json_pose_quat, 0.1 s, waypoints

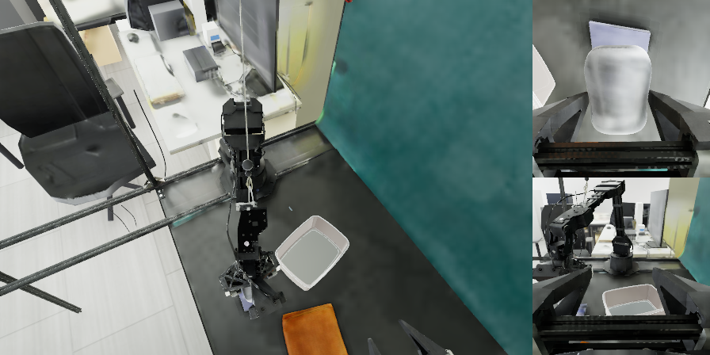R 1 -192 323, 0 99 14, 100 0 3, 63. L -166 78 104, -1 1 -100, -100 1 1, 61. Camera -240 -164 951, 26 52 -82, 89 -45 0
{"right": {"position": [0.001, -0.192, 0.323], "rotation": [0.527, -0.455, -0.471, -0.542], "gripper": 0.063}, "left": {"position": [-0.166, 0.078, 0.104], "rotation": [0.001, -0.705, 0.709, 0.005], "gripper": 0.061}}

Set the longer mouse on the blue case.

{"right": {"rotation": [0.527, -0.455, -0.470, -0.542]}, "left": {"position": [-0.167, 0.077, 0.100], "rotation": [-0.003, -0.705, 0.710, 0.000], "gripper": 0.020}}
